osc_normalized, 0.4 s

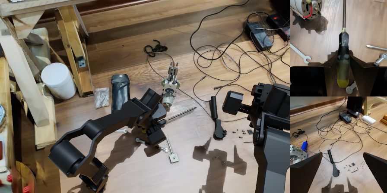R 347 -214 297, 77 -1 -63, -1 -100 1, 86. L 273 78 36, 26 -26 -93, -70 -71 0, 22. Camera -54 -2 910, 45 16 -88, 32 -95 -1

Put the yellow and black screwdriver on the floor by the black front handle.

[0.000, 0.000, 0.000, 0.000, 0.000, 0.000, -0.99, 0.121, -0.117, 0.027, 0.017, 0.034, 0.162, 1.00]
